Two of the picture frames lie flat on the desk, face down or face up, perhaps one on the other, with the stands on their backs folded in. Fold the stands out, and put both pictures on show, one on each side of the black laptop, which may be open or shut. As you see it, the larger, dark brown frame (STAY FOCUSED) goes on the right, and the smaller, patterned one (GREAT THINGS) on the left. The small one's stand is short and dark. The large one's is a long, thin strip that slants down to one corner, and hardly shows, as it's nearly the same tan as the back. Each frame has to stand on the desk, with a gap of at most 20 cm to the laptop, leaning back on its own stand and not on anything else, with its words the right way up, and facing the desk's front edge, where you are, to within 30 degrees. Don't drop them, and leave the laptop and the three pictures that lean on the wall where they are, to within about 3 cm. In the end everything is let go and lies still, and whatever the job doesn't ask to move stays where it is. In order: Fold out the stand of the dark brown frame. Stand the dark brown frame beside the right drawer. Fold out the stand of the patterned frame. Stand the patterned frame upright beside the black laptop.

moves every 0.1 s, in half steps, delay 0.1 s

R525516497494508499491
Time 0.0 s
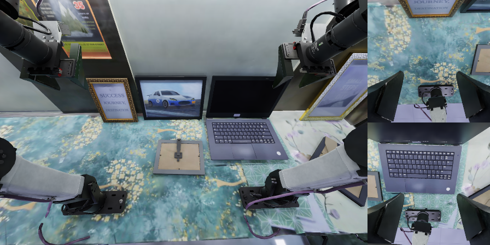C551 R586564341497588547600502502087 L412564339502588548600499497087

R550534495487514499491
R572548492482520499494
R580554492480520498500
R578554491480518498500
R578550491480518498500
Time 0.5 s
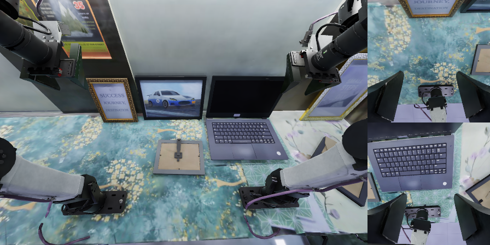C551 R594570340501592540600503492078 L412564339502588548600499497087

R579550489482516499500
R581552486482516499500
R579552482482516499500
R579552482483514501500
R579552482485514502500
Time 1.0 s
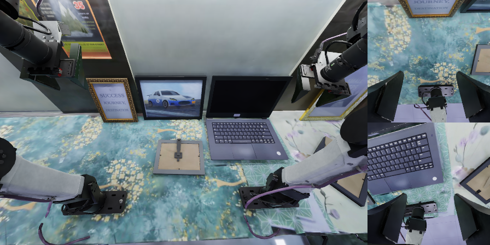C551 R611580336504596528597503475078 L412564339502588548600499497087

R580552480484512504500
R578552479485512505500
R578552479485510505500
R576550478488508504500
R576548478488508504500
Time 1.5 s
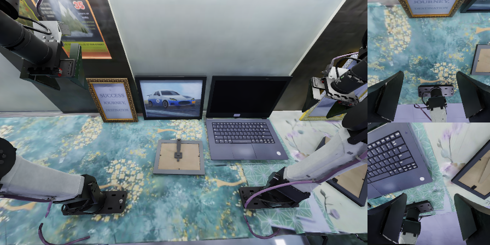C551 R626591332503598518593504463078 L412564339502588548600499497087

R577548481491506504500
R579546482493506503500
R581544486495504501500
R581542486496504500500
R580542488496504500500
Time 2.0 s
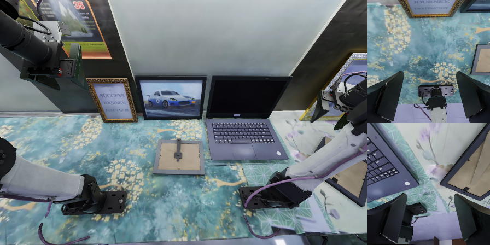C551 R641602327499599512589506456078 L412564339502588548600499497087

R578546484
R578548484496502500500
R579550482496500500500
R578552484494500499500
R575556485494498499500
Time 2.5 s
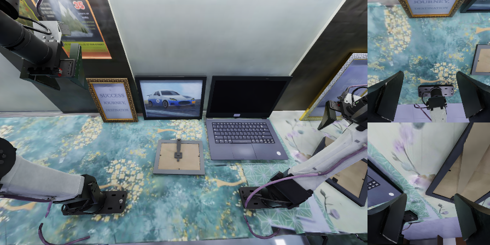C551 R655612324498600510587506451078 L412564339502588548600499497087

R570552484492498498500
R552536487495496497500
R544532489495496497500
R537526490495496497500
R537528492495496497500
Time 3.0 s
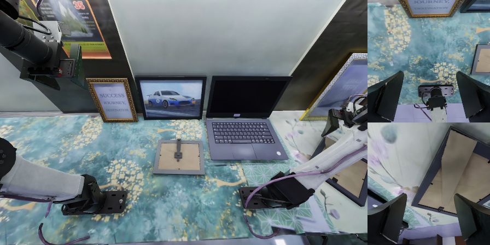C551 R666621322499600508587505451078 L412564339502588548600499497087

R534528490494498499500
R530524490
R525520489
R522516490
R521516489
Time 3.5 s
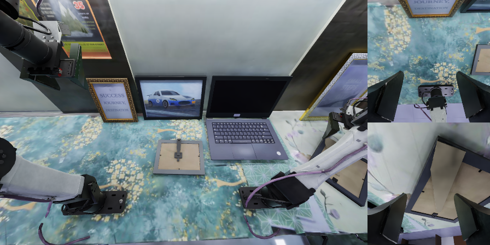C551 R670626322500600506587503451078 L412564339502588548600499497087

R521518492
R520518491
R515514490
R511510493
R509506494
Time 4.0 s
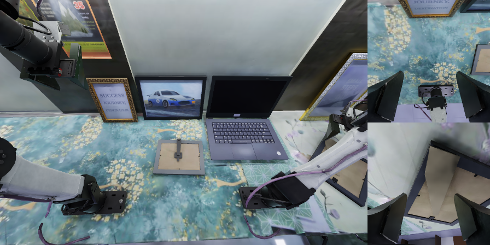C551 R673628321500600506587503451078 L412564339502588548600499497087

R509504494
R507504492
R507506492
R505506491
R504506493
R505506491
R507506492
R504506493
R504506493
R504506493
R504506493
R504506493
R504506493
R501504494
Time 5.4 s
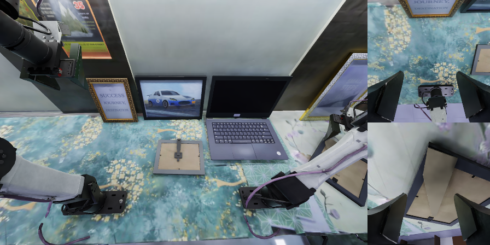C551 R674628321501600506587502452078 L412564339502588548600499497087

R499500495
R496498495
R496498495
R496500495
R496500495
R494500494
R494500494
R494500494
R496504491497500501492
R496510488497500501492
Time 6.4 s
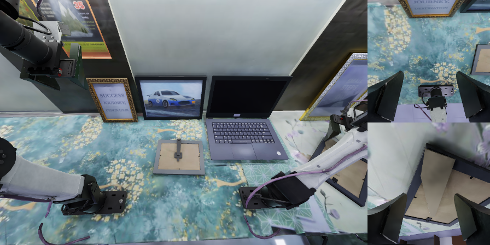C551 R674628321501600506588502452077 L412564339502588548600499497087

R495514485497500501495
R494518482
R496516484
R498512487499500497500
R501508491
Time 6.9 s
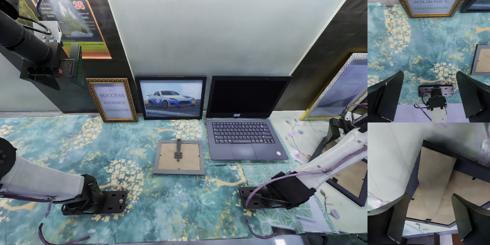C551 R674632319500600504587502451070 L412564339502588548600499497087

R499506495
R500506496
R499508497
R499508497
hold
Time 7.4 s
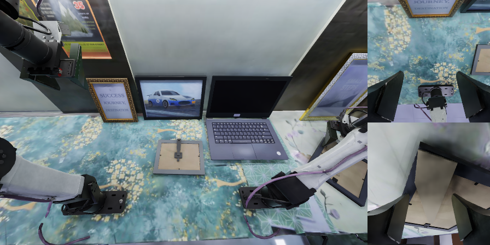C551 R674635318500600503587502452070 L412564339502588548600499497087

R499506497
R500500500
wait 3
R500504500
R500506500
R500506500500500500460
R500506500500500500460
R497506501501500503460
